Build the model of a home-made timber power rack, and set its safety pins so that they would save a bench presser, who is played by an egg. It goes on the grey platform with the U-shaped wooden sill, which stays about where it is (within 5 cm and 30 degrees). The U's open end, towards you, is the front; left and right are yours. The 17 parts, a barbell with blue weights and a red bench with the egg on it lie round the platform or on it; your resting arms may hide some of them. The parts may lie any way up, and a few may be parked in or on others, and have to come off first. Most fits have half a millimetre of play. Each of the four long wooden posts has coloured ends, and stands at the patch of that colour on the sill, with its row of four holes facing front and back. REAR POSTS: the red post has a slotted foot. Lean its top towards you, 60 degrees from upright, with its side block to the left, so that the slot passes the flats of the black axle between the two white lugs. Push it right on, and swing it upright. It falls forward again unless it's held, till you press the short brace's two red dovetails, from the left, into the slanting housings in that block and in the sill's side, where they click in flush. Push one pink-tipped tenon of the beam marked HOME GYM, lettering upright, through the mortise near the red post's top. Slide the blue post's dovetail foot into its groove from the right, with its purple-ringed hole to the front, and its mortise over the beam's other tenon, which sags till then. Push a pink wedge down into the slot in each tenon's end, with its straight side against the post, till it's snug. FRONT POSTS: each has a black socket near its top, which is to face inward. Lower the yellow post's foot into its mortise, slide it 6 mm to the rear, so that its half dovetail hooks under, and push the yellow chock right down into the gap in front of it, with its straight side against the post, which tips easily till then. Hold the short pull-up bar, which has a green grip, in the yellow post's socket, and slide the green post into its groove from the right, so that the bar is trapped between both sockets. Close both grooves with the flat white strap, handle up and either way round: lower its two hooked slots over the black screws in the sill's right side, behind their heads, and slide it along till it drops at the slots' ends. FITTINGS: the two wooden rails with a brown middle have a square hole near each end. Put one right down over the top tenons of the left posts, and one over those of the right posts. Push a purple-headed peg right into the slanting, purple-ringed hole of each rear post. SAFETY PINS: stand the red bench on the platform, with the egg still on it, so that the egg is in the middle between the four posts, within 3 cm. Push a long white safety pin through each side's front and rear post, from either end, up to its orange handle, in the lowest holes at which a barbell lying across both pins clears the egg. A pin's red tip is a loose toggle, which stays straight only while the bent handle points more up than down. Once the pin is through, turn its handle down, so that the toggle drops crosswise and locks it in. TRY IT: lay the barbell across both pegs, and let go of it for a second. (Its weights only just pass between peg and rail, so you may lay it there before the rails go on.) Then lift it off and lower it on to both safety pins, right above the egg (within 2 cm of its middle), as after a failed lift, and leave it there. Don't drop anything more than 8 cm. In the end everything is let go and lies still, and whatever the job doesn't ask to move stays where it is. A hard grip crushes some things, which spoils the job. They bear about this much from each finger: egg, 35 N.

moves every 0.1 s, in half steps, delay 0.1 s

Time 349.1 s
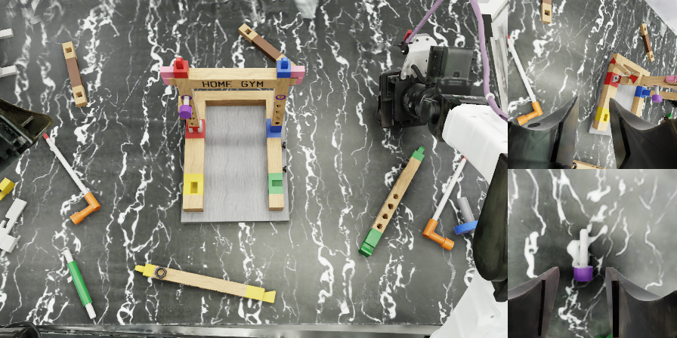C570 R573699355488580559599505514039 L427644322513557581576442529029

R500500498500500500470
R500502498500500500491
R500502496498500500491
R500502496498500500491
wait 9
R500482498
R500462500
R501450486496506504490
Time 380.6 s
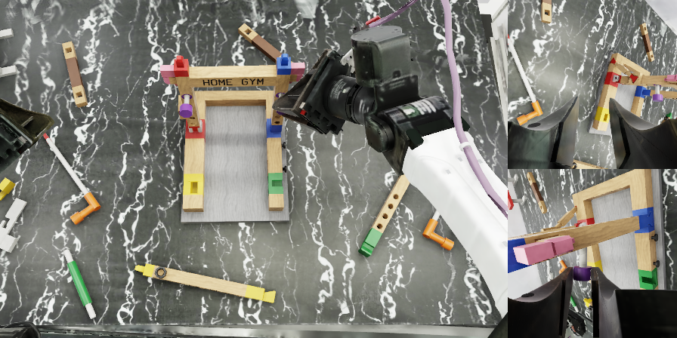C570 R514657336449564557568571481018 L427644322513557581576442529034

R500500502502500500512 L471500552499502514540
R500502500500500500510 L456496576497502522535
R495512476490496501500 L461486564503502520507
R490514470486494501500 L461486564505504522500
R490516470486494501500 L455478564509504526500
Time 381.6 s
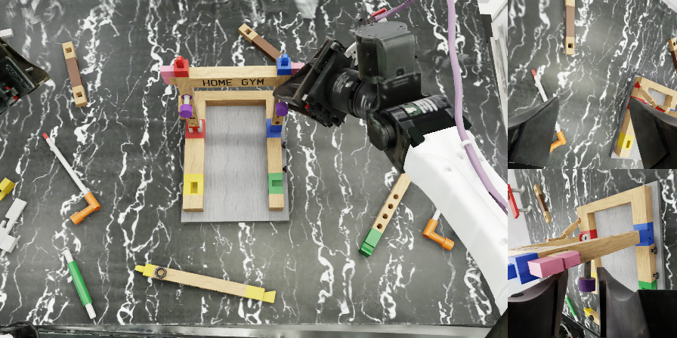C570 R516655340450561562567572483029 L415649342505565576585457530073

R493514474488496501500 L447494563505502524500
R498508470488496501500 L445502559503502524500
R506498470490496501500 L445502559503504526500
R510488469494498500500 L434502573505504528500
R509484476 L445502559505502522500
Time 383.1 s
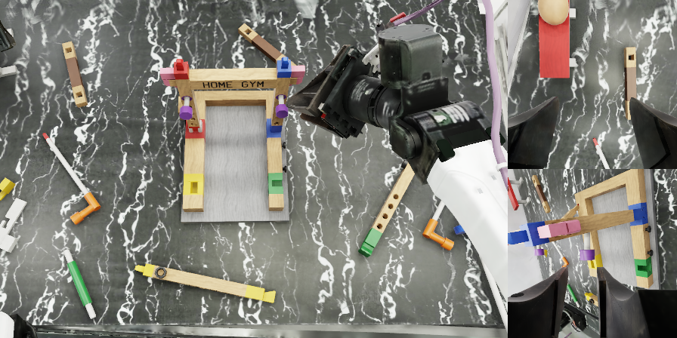C570 R520649332450563560568571482029 L388667369490571570595486528073

R554496463519490477500 L428528550501506524500
R546502468515492479500 L440520541501504520500
R547506470517492477500 L444530537499504518500
R549510473517490473500 L446532539501504518500
R557518471518492469500 L442536545501504520500
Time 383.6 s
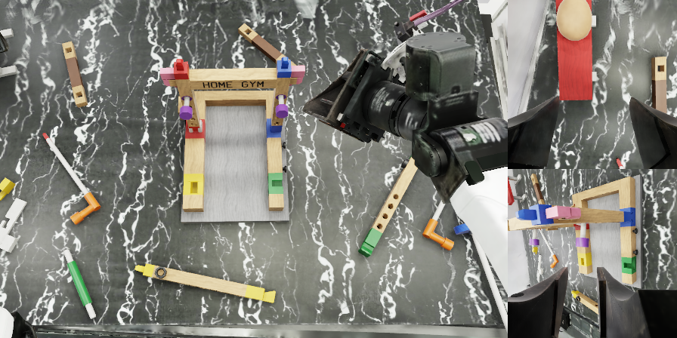C570 R527645328452561564575566493029 L379675376487572568597494525073

R568512468524492461500 L452526534503502516500
R576510464528490457500 L465510522503500512500
R582508462530488450500 L479486515505500510500
R586512462529490448500 L485472515508500510500
R582516462525490449500 L485474515508500510500
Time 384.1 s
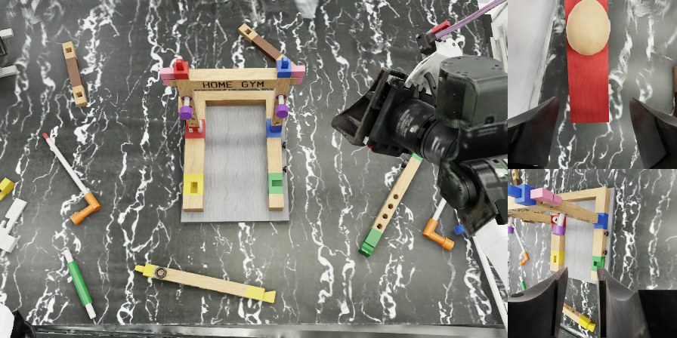C570 R539643323461558572587548508029 L375681378485573567597498524073

R574522464522492451500 L487478513506500508500
R564522469518492457500 L489480511504500506500
R547524478510494467500 L490482508504500504500
R539524482507496472500 L494490504
R535524484505498476500 L498502498
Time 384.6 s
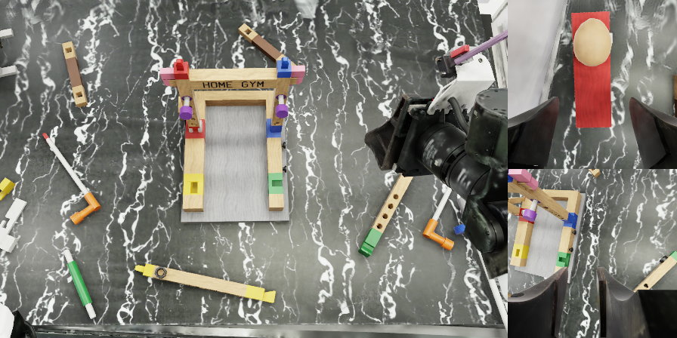C570 R548642318468555577594528518029 L373678381483570569597500524073

R535526482503500478500 L500504496
R535524480503500480500 L500504496
R533522482503500480500 L500504496
R531524482503500480500 L500504496
R529524482501500482500 L502504496
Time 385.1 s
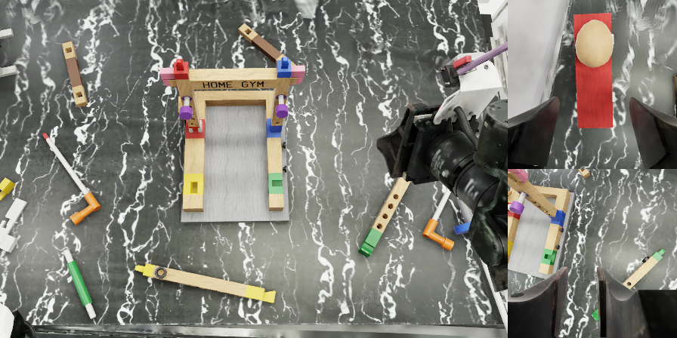C570 R552642316472554579596518521029 L373678380482570569597501524073

R527524485501502484500 L504504498
R521524489499502488500 L504504498
R518526491497502490500 L504504498
R514526493496502492500 L504504498
R514526493496504494500 L504504498
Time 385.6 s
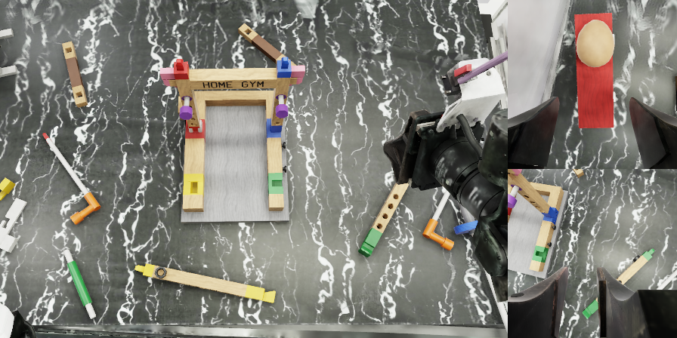C570 R553642315474554580596514523029 L373678380482570569597501524073

R514524493496504494500 L504504498
R512522495496504496500 L504504498
R508510498 L504504498
L504504498
L502504498
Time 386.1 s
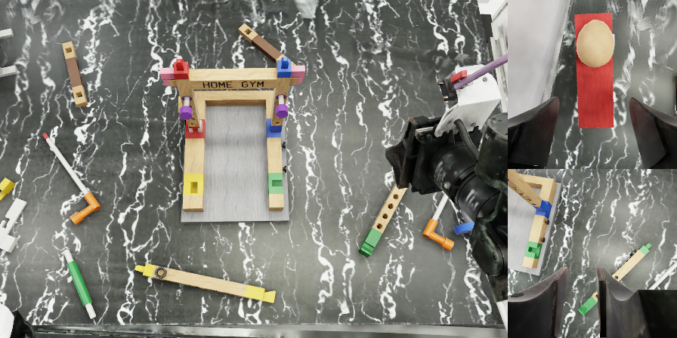C570 R555645314476557579597512521029 L373678380482570569597501524073

L502504496
L502504496
L502504498
hold
hold
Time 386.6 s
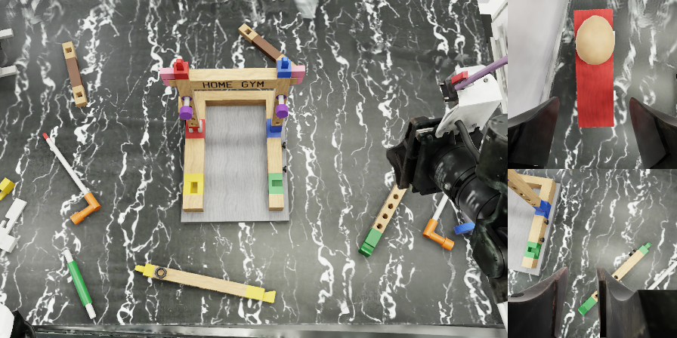C570 R555645314477557579597512521029 L373679380482571568597500524073

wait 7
L498506506
L499518510
L497524516
L495530518
L495528518
L495522520
L495512524
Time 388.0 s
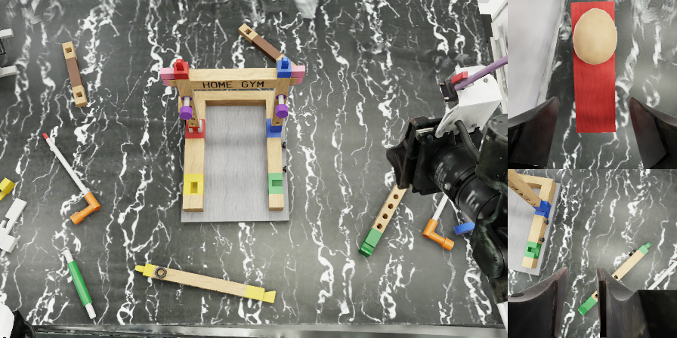C570 R555645314477557579597512521029 L373684380483573566597500524073

L495506526506500502500
L493508526506500502500
L493510526506498502500
L493508524506500502500
L493502522506500502500
